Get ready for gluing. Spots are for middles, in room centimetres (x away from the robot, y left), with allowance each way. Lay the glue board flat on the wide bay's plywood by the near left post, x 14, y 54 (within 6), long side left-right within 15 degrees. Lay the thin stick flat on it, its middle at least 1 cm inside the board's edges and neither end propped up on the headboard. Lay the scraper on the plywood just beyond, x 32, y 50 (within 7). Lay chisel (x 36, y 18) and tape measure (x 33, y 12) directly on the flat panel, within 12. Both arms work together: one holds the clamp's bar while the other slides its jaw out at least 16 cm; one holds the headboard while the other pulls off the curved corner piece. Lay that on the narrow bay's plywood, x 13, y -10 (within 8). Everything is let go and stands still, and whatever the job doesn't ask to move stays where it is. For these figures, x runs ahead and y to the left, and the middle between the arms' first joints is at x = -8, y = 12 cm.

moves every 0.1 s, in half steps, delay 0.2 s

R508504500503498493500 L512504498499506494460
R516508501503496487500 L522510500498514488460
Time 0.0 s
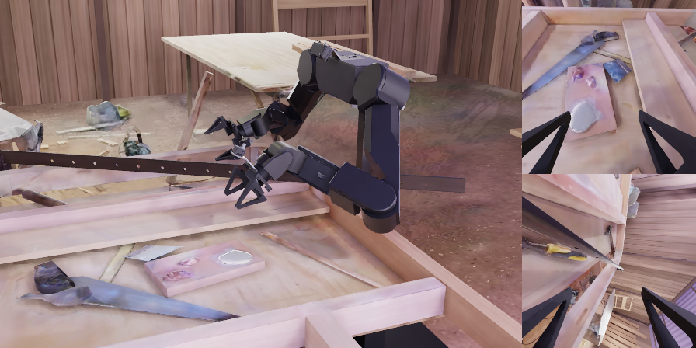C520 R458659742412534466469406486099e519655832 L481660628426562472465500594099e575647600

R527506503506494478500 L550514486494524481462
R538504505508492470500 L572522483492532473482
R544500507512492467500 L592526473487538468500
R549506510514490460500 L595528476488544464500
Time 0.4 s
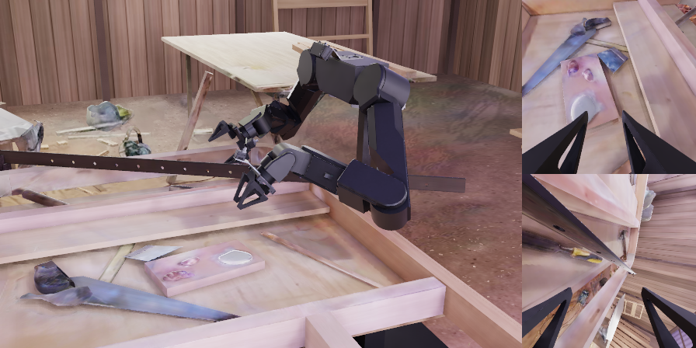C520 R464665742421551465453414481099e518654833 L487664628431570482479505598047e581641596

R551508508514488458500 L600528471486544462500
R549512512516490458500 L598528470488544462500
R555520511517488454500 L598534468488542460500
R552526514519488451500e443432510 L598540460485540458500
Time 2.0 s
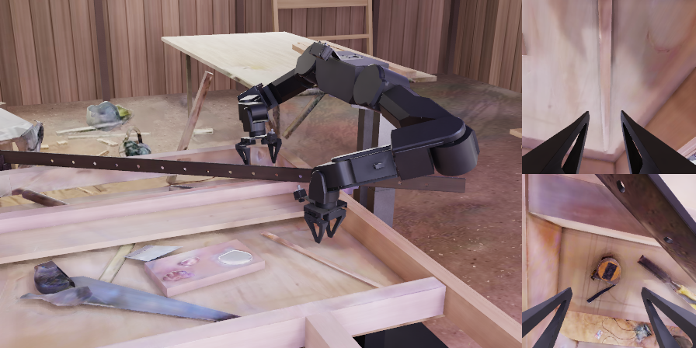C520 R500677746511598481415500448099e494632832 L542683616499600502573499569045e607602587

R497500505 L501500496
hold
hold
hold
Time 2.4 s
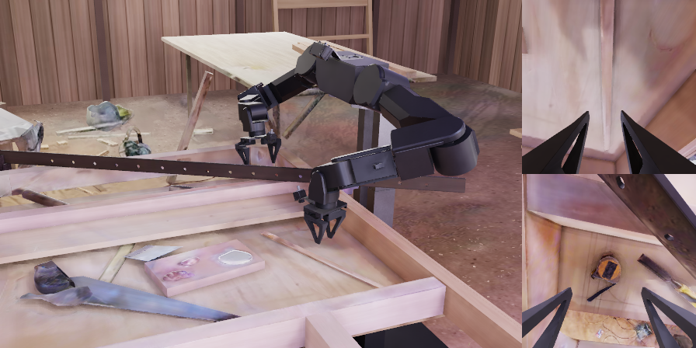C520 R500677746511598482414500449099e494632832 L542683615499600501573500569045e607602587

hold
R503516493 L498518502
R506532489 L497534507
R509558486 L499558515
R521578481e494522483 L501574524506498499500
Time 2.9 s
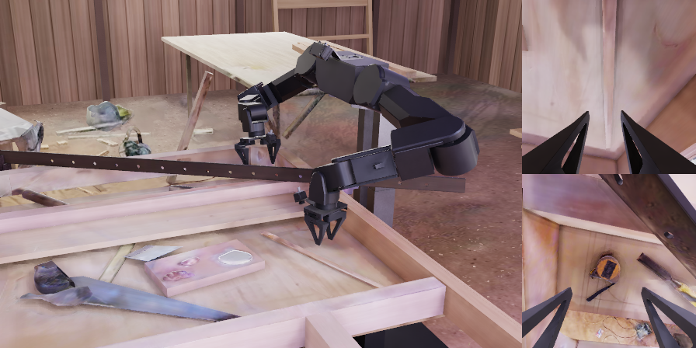C520 R498678746509598482414499449099e494632832 L542684614499600498573502568045e606603587

R522576487499500494500e491512486 L508568521505498495500
R511560502 L509552514503500495500
R500544498 L504540511
R506546499 L507536513505498497500
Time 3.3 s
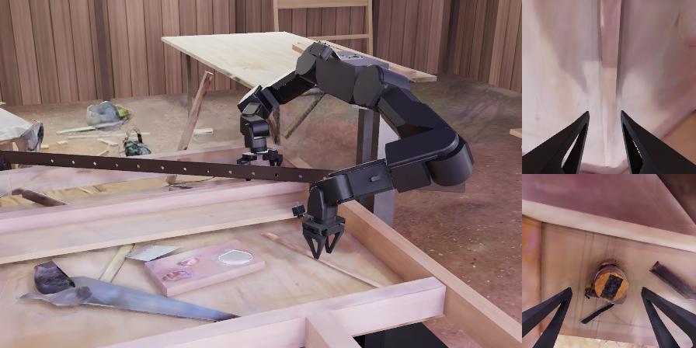C520 R499692744509598481414498449099e493635830 L541695614499600498573503569045e604610587

R515532495 L507524513
R517516492 L504516511
R514506491 L507512513
R514506491 L507510513
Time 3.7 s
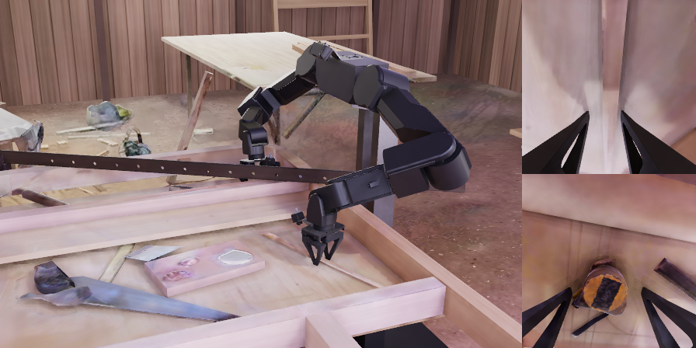C520 R498697745508598482413498450099e494637830 L541698614499600498572502569045e603612587

R514506491 L507510515
R511506494 L507510515
R506504499 L502508512
L502508512
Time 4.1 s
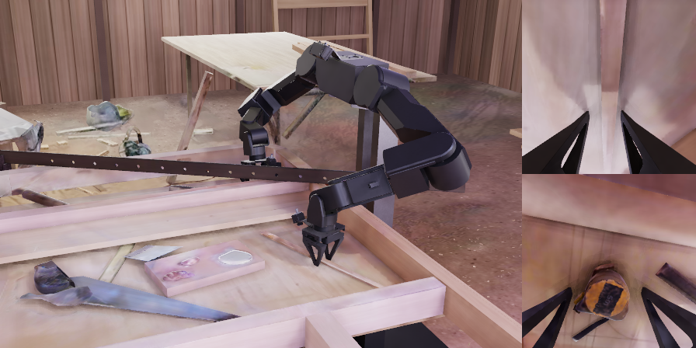C520 R500697744509598481414499450099e494638829 L541699615500600499572501569045e603612587

L502508512
L502508512
L502508512
L502508512
L502508512
L502506512
L502508512
L502508512
R498498500500500500460 L502508512502502500464
R500498500500500500460 L502508512502502500464
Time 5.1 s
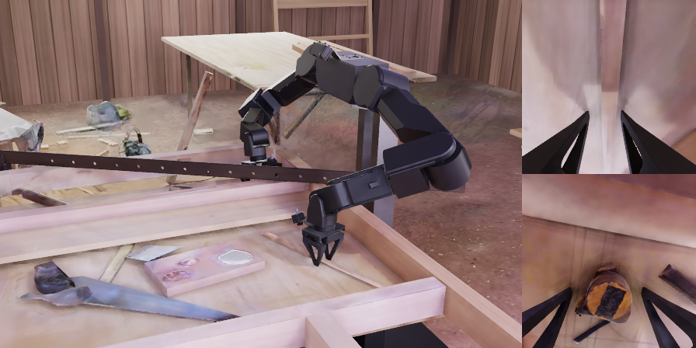C520 R500698744510598482414499450099e494638829 L541699615500600499572501569045e603612587

R500500500500500500460 L497506505502498502478
R500500498500500500460 L501500506502498502492
R500498500500500500460 L503500505500498500492
R500498498500500500460 L503502505502498500492
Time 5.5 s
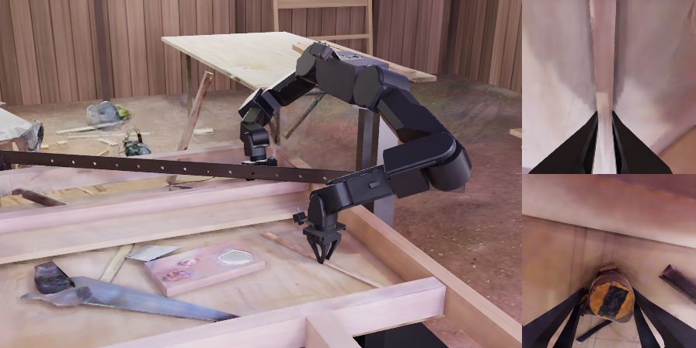C520 R500698744510598482414499449064e494638829 L542699616500600499573500568019e603612587

L501500506
L501500506
L501500504
L501502504
L501502504
L503502504
L501502504
hold
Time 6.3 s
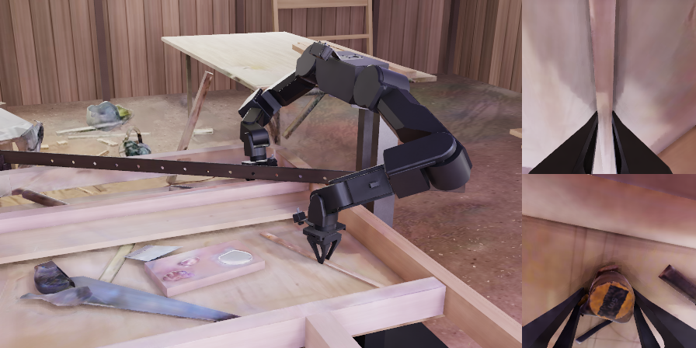C520 R500698744510598482414499449064e494638829 L542699616500600499572501569018e603612587

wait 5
R500486500 L502488502
R500472500 L504474501
R496434501 L499456494
R492402502 L494440491496506503490
R487376498497494507490e458418506 L461446477495518507490
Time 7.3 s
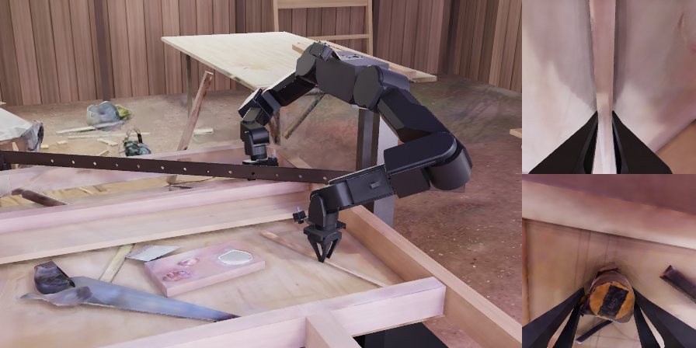C520 R502693744514598483413503450064e492635829 L544697618502600503571496570018e603611587

R482364502500494508490e454402505 L432458467493524507490
R478378482498476513490 L414478458493524507490
R486402462498462509490 L410488457498524509490
R482434434497452505490e416448409 L411488453495522507490
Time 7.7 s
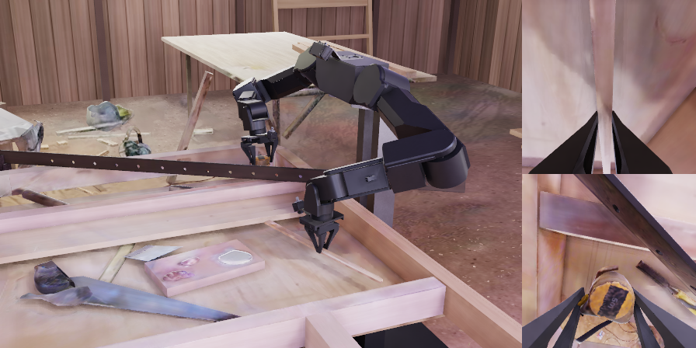C520 R500668742514598484417502444064e483624824 L537691615503600502583496556018e600612587

R473454420495444505490e412440387 L415488446493522506490
R466480423501446504490 L426498456495520505490
R466494421501448504490 L439510459495514505490
R471500418502448502490e450456374 L466524474496506503490
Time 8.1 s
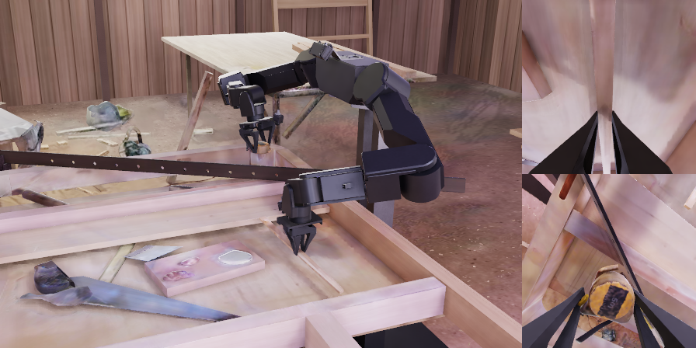C520 R499658728518598488449499414064e469614805 L522691609500600502592499538018e590620587

R467496417501450504490e458440372 L480528482
R459494419502450508490 L491522486
R465498417501450504490 L498520490
R471504416502450502490 L494504489
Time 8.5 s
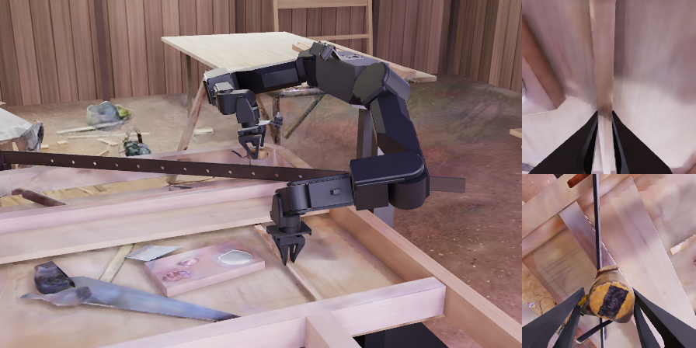C520 R497658715521598496485499401064e461608783 L519697607500600501594499535018e585624588

R470504414500450502490e503372377 L492496489e495490497
R465516417499452504490e513370391 L492494491
R462506422500438502490e528342386 L494492491
R462532424499436504490e535372381 L494492491
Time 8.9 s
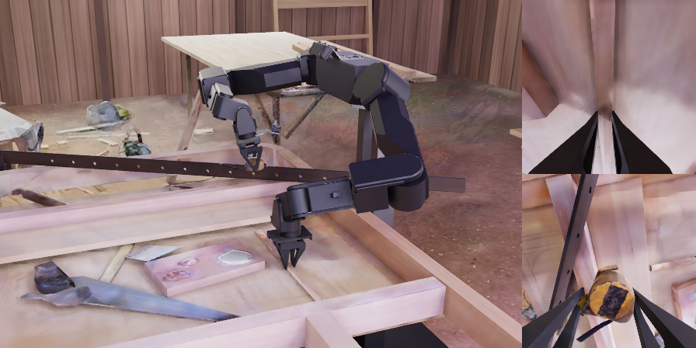C520 R495663699522597504520500402064e460598756 L519699607500600502594499535019e585625589

R474548442506428507490e538420378 L494492489
R489572478509454502490e523492422 L494492491
R498584513513492502490 L496494491
R488572511 L496496493
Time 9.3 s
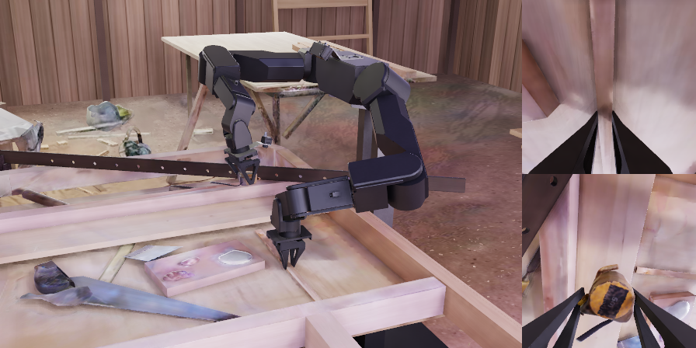C520 R490670686517598507550498414064e464584742 L519699607500600502594499535019e584624589

R485564507502506500490 L499498496
R490546502
R490536502
R492530502
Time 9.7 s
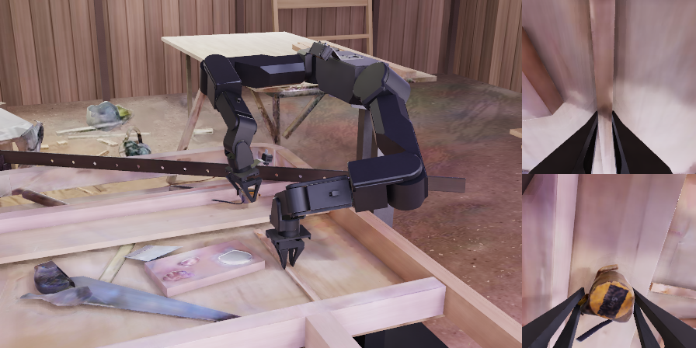C520 R491684688518598512552501414064e465591737 L518698607500600501594500535019e584624588

R494528501
R496518501
R494508499
R494502499
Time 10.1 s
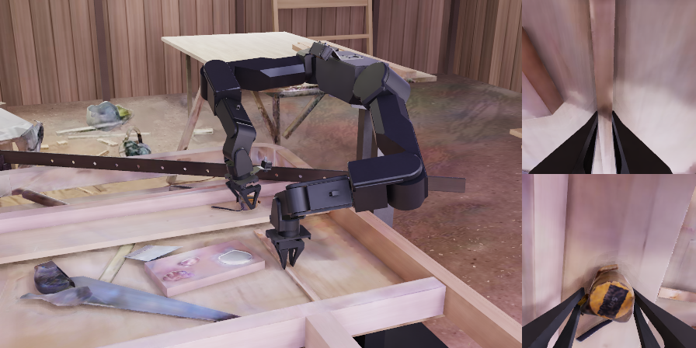C520 R490689688518598512551501414064e465595736 L518698607500600501594500535019e584624588

R494502499e498510509
R494502499
hold
R496500501
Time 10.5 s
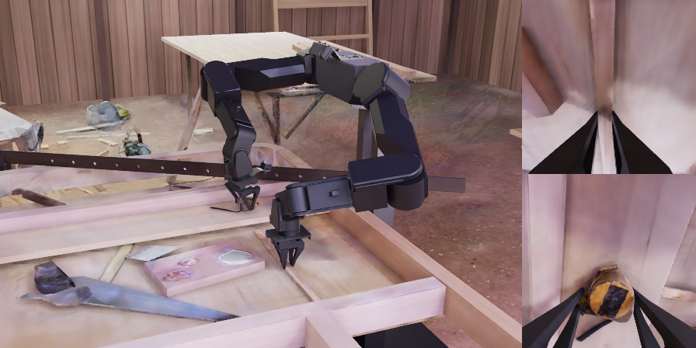C520 R489689688516598512552502414064e465596736 L518698607499600501594500535019e584624588

R494498501
hold
hold
hold
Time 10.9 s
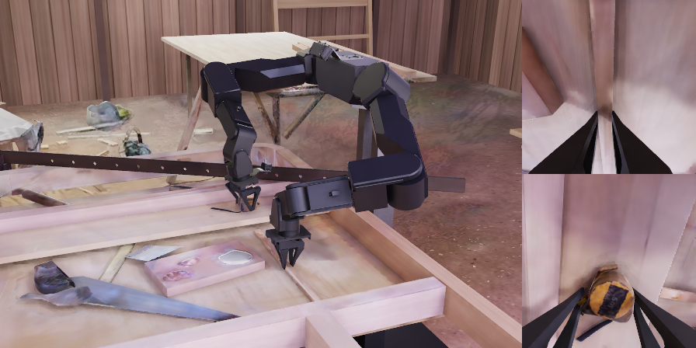C520 R490689687517598511552501414064e465596736 L518698607499600501594500535019e584624588

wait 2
R496500503500502500515 L500498500500500500522
R498500500500500500515 L500498500500500500522
R498486500500500500513 L500488500500500500516
R498472502 L500478500
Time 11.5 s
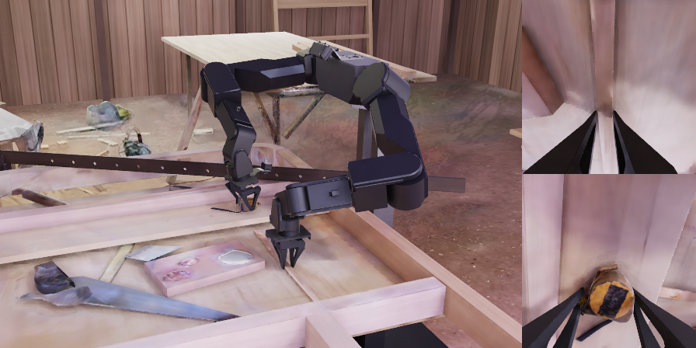C520 R490689687518598511551500414075e465596737 L518698606499600501594500535037e584624588

R500434500 L498456502
R498400498 L499442506
R493372497495498505500 L477446509498518500500
R495366505495500503500 L459460510500530498500
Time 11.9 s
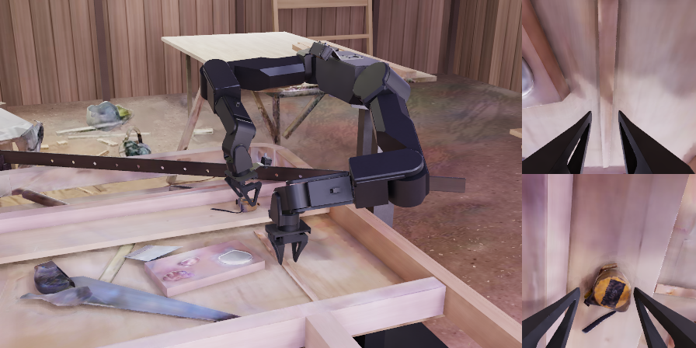C520 R490682688519597512550501413076e464592738 L518692605500600501593499537038e584621588

R486390529490504502500 L424478518502540498500
R469414549487512505500 L403494516501548496500e381508518
R456450586480522504500 L390498512499552496500e361472520
R445470603475526505500e490488671 L391490508499552494500
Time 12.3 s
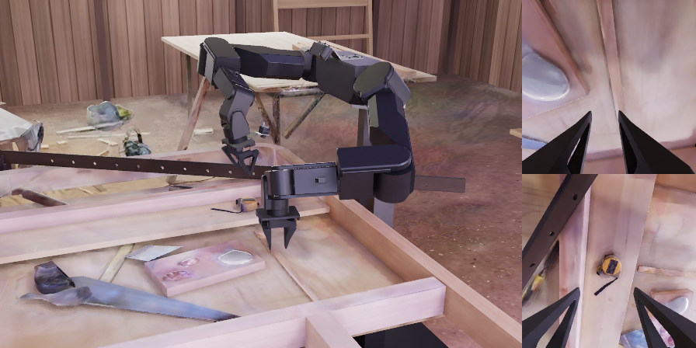C520 R487659690518598506546497411076e464577749 L509684606501600499599499513038e574617588

R444484617474528501500e506494689 L395480517503554493500
R440492625477530507500 L395484524498562492500e352374557
R440490618475530507500 L399490527496568489500e354378577
R444494617474530503500 L401490506490566490500
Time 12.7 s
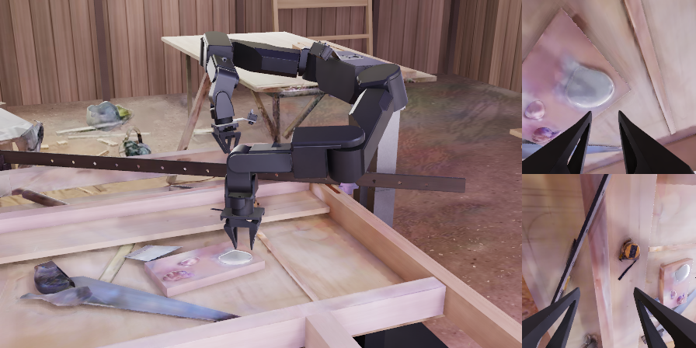C520 R472654713513598482523479405076e464577787 L484682607502600501596498471038e545603595

R447494613474532503500 L409494494490554490500
R446500617474532503500 L408498490490554492500
R455518599478526500500 L413498493493546493500
R462536585484526499500 L416492497493540497500
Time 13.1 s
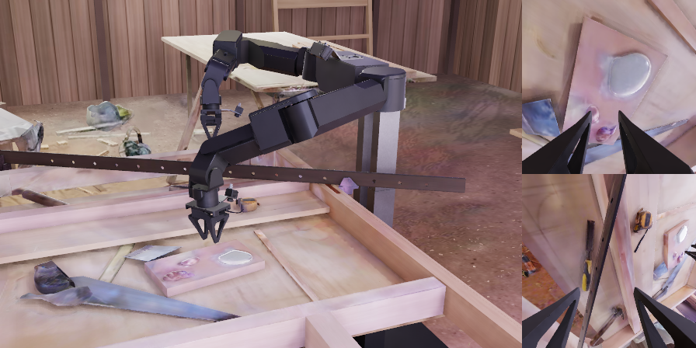C520 R457651735500591459504459409076e476581819 L464681609506600495571492430038e523589610

R473568546489518498500 L437492492494528499500e468526533
R479588519493512497500 L458498492494516499500e483532516
R492604500501506494500 L482516514506504499500
R497606484 L500522510
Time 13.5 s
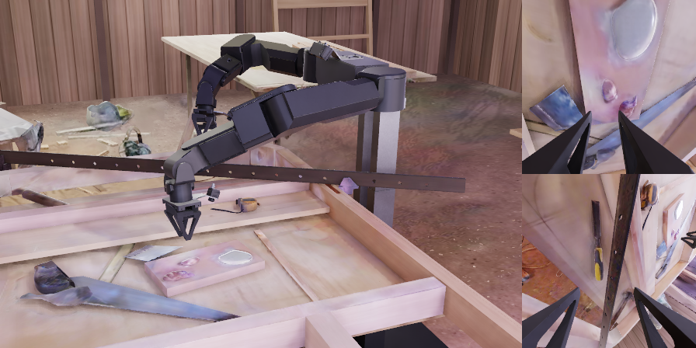C520 R451658745494586449494449414076e484586831 L451677607506599488552487416038e514589619

R501580473e467548466 L498514519
R507558476e476540474 L498512519e503522493
R503524483 L500512518e505522493
R500506488 L502516520508500500500
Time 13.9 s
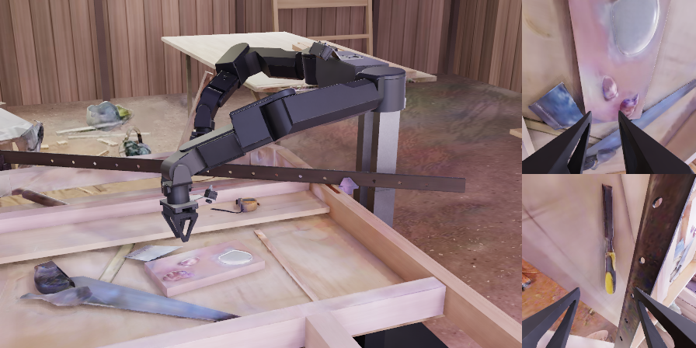C520 R450678745495587451490451414076e480595827 L450677606506599487551485415038e514592619

R501500485 L502508502
R502500487 L504502497
R502500487 L504502499
R503500487
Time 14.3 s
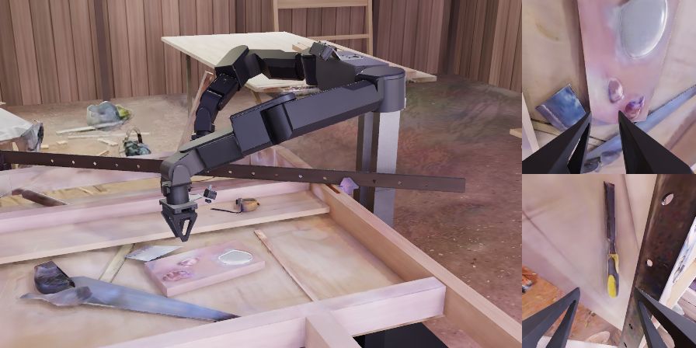C520 R450678745495587451490451414076e479596827 L450679609506599491552489415038e514594619

R502500489 L501504504
R501500494 L499502504
hold
hold
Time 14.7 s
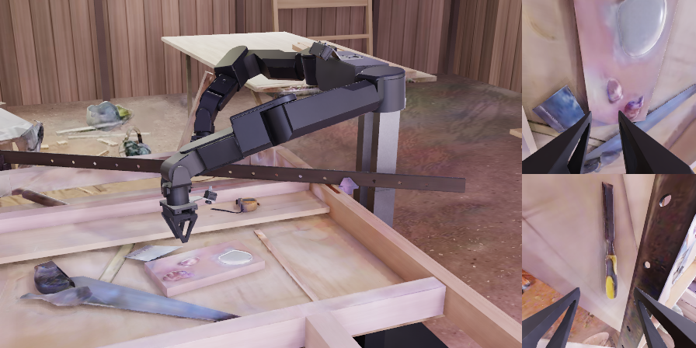C520 R450678743495587451491451414076e479596826 L450680608506599490551488415038e514594619

hold
hold
R496510493496498501460 L506516501500498500540
R493520485494498501460 L510534500500496500540
R494540481496498499474 L515556501502496498540
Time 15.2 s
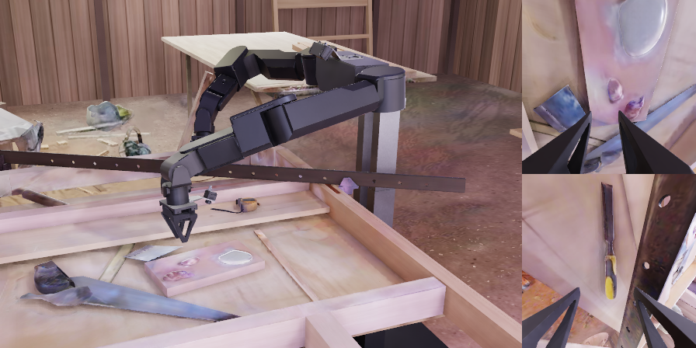C520 R450678742495586450492450414069e478597825 L450680609506599490551488415046e514595618

R492548473494496499495 L514566497502496498527
R493548475 L507552493500496500515
R496546480 L498534492500496500505
R498538482 L489520498
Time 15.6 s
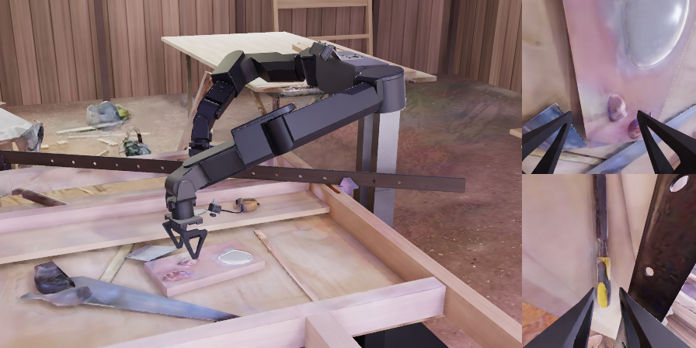C520 R447685736495583445495445417035e475601821 L454692608508599490552487416098e514601619

R501534484 L491518496
R501522494 L495512495
R502512502 L497510495
R503506505 L499510496
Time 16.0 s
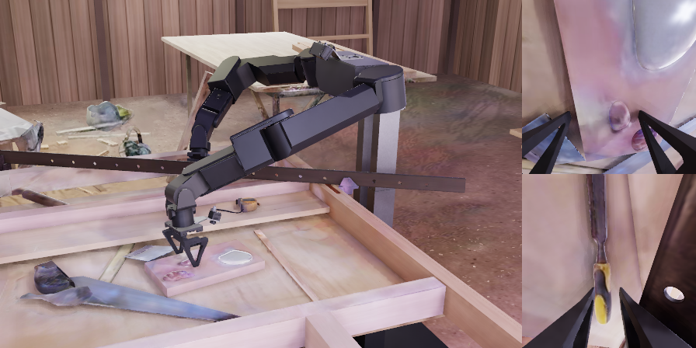C520 R447690732496583445494445417035e473605817 L453694609508599491553488416099e513604620

R503506505 L499510496e504514497
R503504505 L499510496
R503504505 L502510498
R503504505 L504510497
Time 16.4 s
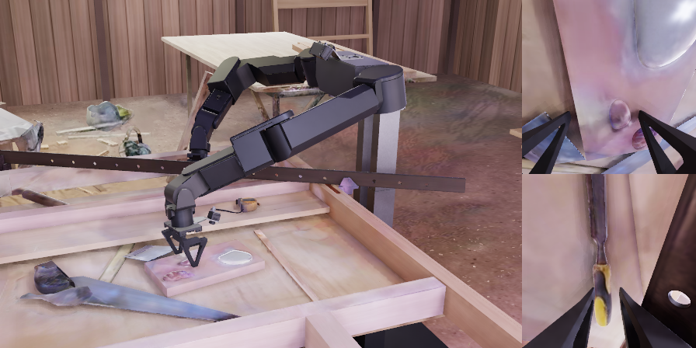C520 R447690732495583445494445417035e472605816 L452694608508599490553488416099e513605620

R503504504 L504510497
R501502504 L504510497
L504510497
L504510497
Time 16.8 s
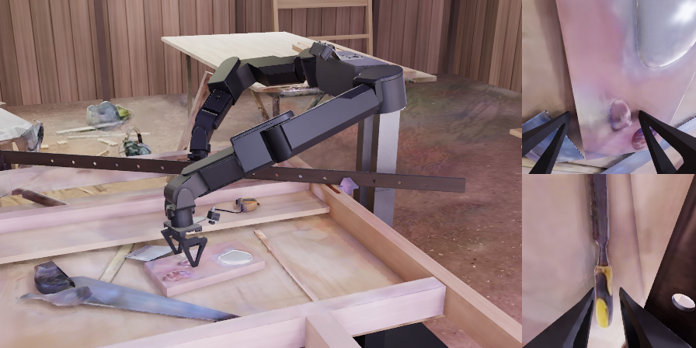C520 R447691732496584445494445417035e472606816 L452694608508599491553488416099e513605620

L504510497
L504510497
R500508500 L504510497
R502516498500502500500 L504510497
R500522498 L504510497
R500520492 L504510497
R499516486 L504510497
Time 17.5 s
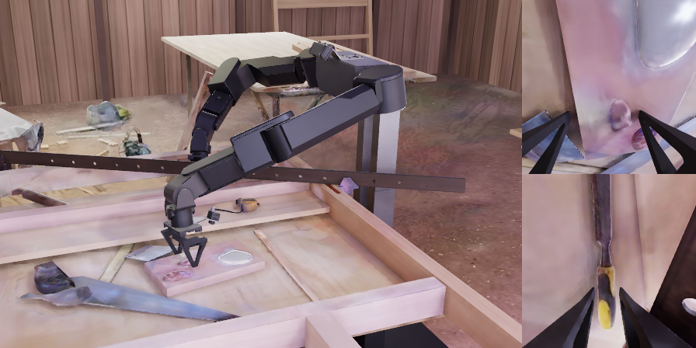C520 R447693733495584446493445417035e472607816 L452694608508599491553488416099e513605620

R499516484 L504510497
R500512490 L504510497
R499506494 L504510497
R499504494 L504510497
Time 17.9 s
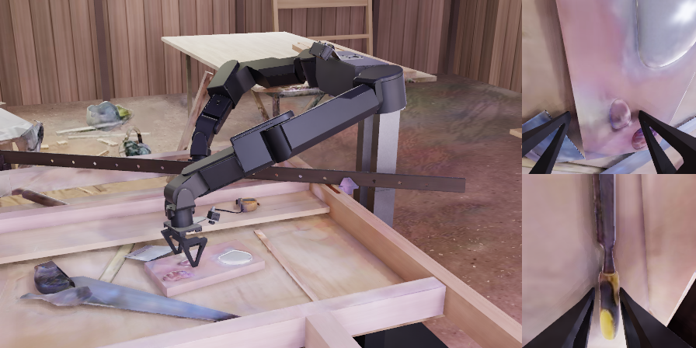C520 R447696732495584445493445417035e472608815 L452694608508599491553488416099e513605620

R501504494 L504510497
R499504494 L504510497
R499504494 L504510497
R498504492 L504510497
R499504494 L504510497
R499504494 L504510497
R499504494 L504510497
R501504494 L504510497
R499504494 L504510497
R498504492 L504510497
R499504494502500500466 L504510497500498500460
R499504494502500500466 L504510497500500500460
R499504496502500500473 L503508504500502500460
R499504496502500500474 L505506503498502500460
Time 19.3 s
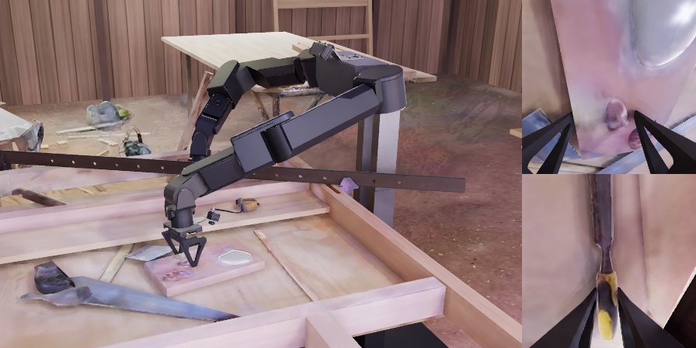C520 R447695731495583445493445417028e471608814 L452694607508599490555488417079e513605620

R499504496502500500474 L505506505500502500460
R500504498 L504506507502504500460
R499504496 L505506505
R500506498 L505506505
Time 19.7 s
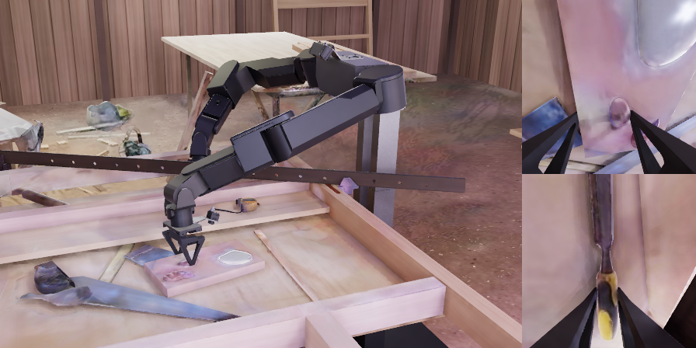C520 R447695731495583445493445417028e471608814 L452694608507599490555488417073e513605620

R500504498 L505506505
R500504498 L505506505
R499504496 L505506505
R499504496 L505506505
R500504498 L505506505
R500504498 L505506505
R500504498 L505506505
R500504498 L505506505
R499504496 L505506505
R499504496 L505506505
R499504496 L505506505
R501500504 L505494505
R502496510 L505482505
R503490516 L509470504
R504486518 L509460504
R503482524 L525454501500500500490
